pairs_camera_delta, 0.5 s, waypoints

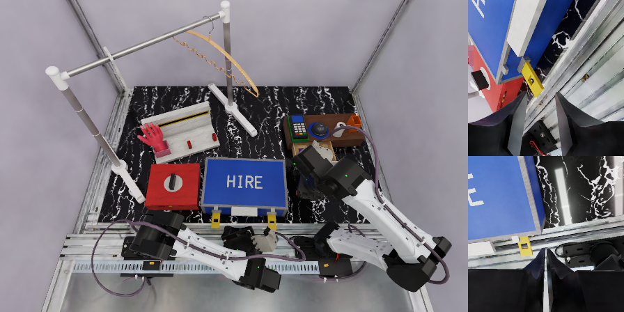R 216 118 807, 1 12 99, 97 25 -3, 0. L -10 254 837, 1 -36 93, 38 86 33, 32. Camera 947, 0 -50 -86

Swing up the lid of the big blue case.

L: position x=+23 y=+3 z=+5 rotation rx=+13.1 ry=+2.0 rz=+25.6
